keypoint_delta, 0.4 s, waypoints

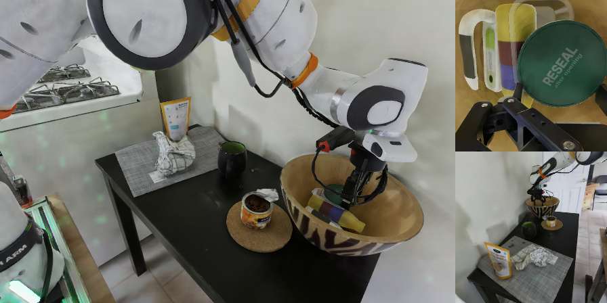R 346 409 439, 1 100 -3, 72 1 69, 79. Camera 503, 2 53 85, 100 -4 0

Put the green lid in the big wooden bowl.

R504499497511503518485499497
